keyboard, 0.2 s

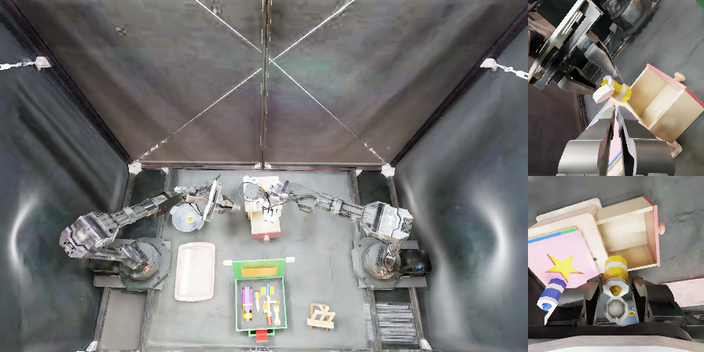R 27 1071 380, -33 94 6, -17 0 -99, 30. L -76 1033 369, 94 35 -5, -30 71 -63, 0. Camera 1248, 2 90 43, 100 -2 0

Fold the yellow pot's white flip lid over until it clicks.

R> a1 s5 q4 j1 x30
